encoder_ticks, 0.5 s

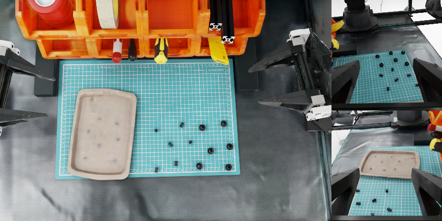R joints 7 -57 69 5 -1 3, -32 -195 266, -12 98 -18, 99 9 -13, 56. L joints -9 -52 68 -2 -10 2, -47 179 273, -16 -98 -10, -99 17 -1, 56. Camera -176 -5 800, 18 -4 -98, -3 -100 3
2122,1398,2832,2104,2035,2078,56,1944,1454,2827,2023,1937,2074,56

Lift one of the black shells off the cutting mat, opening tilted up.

2210,1488,2762,2153,2149,2242,56,1915,1567,2752,2116,2135,2059,45
